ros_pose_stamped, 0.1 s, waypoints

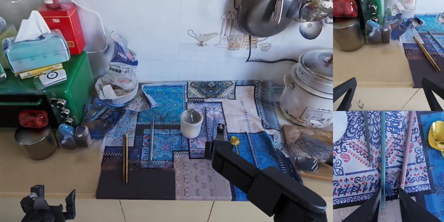R 600 -219 20, 48 -7 -88, -16 -99 0, 27. L 369 322 126, 94 -1 -35, 0 -100 2, 99. Camera -2 -21 872, 70 1 -71, 1 -100 1
right_pose: {position: {x: 0.6003, y: -0.2187, z: 0.0196}, orientation: {x: 0.966, y: -0.076, z: 0.248, w: 0.018}}
right_gripper: {position: 0.0270}
left_pose: {position: {x: 0.3687, y: 0.3221, z: 0.1257}, orientation: {x: 0.823, y: 0.006, z: 0.568, w: 0.008}}
left_gripper: {position: 0.0994}

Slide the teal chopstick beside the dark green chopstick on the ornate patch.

right_pose: {position: {x: 0.6003, y: -0.2153, z: 0.0184}, orientation: {x: 0.965, y: -0.078, z: 0.248, w: 0.018}}
right_gripper: {position: 0.0284}
left_pose: {position: {x: 0.3692, y: 0.3215, z: 0.1257}, orientation: {x: 0.822, y: 0.004, z: 0.569, w: 0.007}}
left_gripper: {position: 0.0993}
